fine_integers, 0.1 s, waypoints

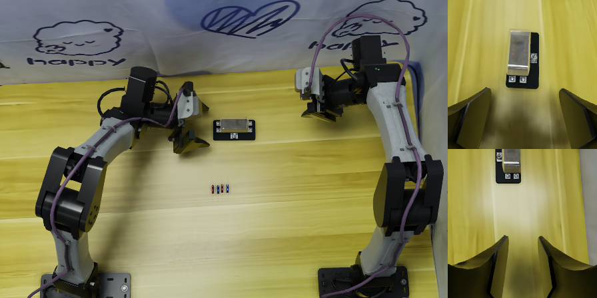R 384 -189 114, 6 78 -63, 100 -4 4, 35. L 364 38 48, 0 -93 -37, -100 -2 5, 85. Camera -21 2 1338, 25 -1 -97, -2 -100 0
38435,-18853,11373,-17191,-16915,-8661,3543,36402,3804,4828,15129,-14322,9748,8492

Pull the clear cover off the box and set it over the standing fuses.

37820,-18073,11380,-16914,-16493,-8477,3612,36702,3054,4950,14196,-14479,10326,8576
